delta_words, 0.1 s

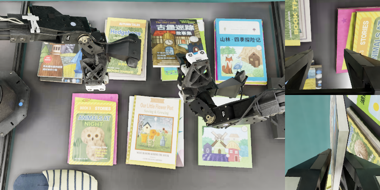R 94 664 275, -30 38 87, -3 91 -41, 8. L -124 701 241, 6 99 -14, 0 -14 -99, 39. Camera 809, -2 97 25, 100 2 0

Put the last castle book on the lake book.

R right 18 down 12 away 16 tipnear 1 ccw 1 tipright 1 close 8 L right 0 tipaway 0 close 1
